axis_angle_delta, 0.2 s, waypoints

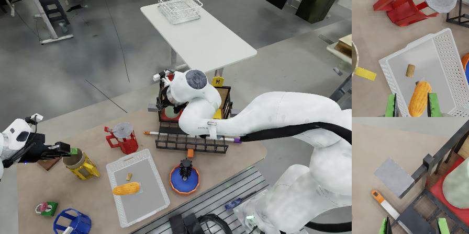R 577 -171 240, 53 13 -84, 23 -97 -1, 40. L 480 248 292, 10 -57 -81, -34 -79 51, 30. Camera 21 49 943, 53 -27 -80, -45 -89 0

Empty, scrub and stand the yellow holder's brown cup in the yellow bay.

right position: -2.0 2.5 0.6; rotation: 0.12 -0.21 0.97 4.6; gripper: 4.0
left position: 2.4 1.5 -1.4; rotation: 0.73 0.01 -0.69 10.3; gripper: 3.0
